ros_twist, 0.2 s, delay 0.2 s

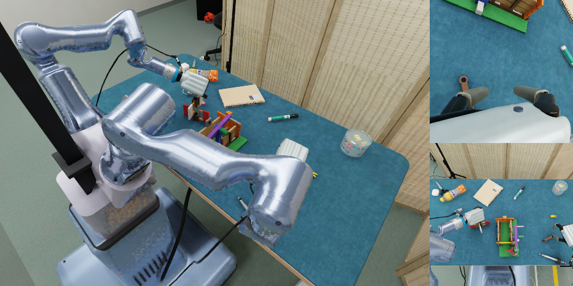R 377 -321 164, 29 49 -82, 89 18 42, 34, tips -6 69 134, -4 125 141, -12 86 85, -30 85 81, -49 91 78. L 489 152 113, 48 21 -85, 31 -95 -6, 6, tips -8 79 131, -6 112 138, 5 86 86, 23 87 81, 41 93 79. Camera -130 -521 780, 49 47 -73, 68 -73 0

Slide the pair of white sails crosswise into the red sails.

right_twist: {linear: {x: 0.000, y: 0.000, z: 0.000}, angular: {x: 0.00, y: 0.00, z: 0.00}}
right_gripper: {position: 0.039}
right_thumb: {thumb_x: 0.000, thumb_y: 0.000, thumb_z: 0.000}
right_index: {index_x: 0.000, index_y: 0.000, index_z: 0.000}
right_middle: {middle_x: 0.000, middle_y: 0.000, middle_z: 0.000}
right_ring: {ring_x: 0.000, ring_y: 0.000, ring_z: 0.000}
right_little: {little_x: 0.000, little_y: 0.000, little_z: 0.000}
left_twist: {linear: {x: -0.003, y: 0.001, z: -0.018}, angular: {x: 0.00, y: 0.00, z: 0.00}}
left_gripper: {position: 0.000}
left_thumb: {thumb_x: 0.000, thumb_y: 0.000, thumb_z: 0.000}
left_index: {index_x: 0.000, index_y: 0.000, index_z: 0.000}
left_middle: {middle_x: 0.000, middle_y: 0.000, middle_z: 0.000}
left_ring: {ring_x: 0.000, ring_y: 0.000, ring_z: 0.000}
left_little: {little_x: 0.000, little_y: 0.000, little_z: 0.000}
